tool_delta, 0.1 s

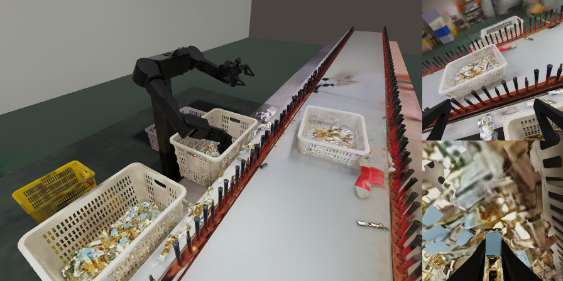R 90 908 1115, 0 100 -1, 53 -1 -85, 19. L 224 425 1278, 78 29 -55, -62 33 -71, 100. Base. Camera 980, 0 56 83, 100 0 0

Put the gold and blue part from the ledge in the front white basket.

R500500500500500500525 L500500500500500500499 B500500500
